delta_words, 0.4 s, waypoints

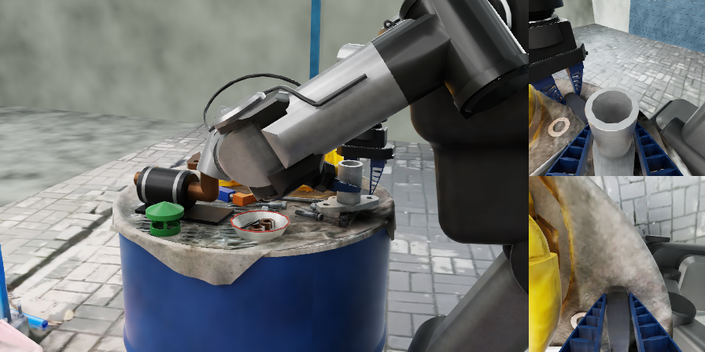R 216 420 1262, 0 100 0, 94 0 -34, 29. L 163 365 1130, 83 38 40, 43 1 -90, 47. Camera 430, 0 29 96, 100 0 0

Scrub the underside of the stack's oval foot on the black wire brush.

R right 0 tipaway 0 close 19 L left 26 down 1 near 14 tipaway 0 close 44
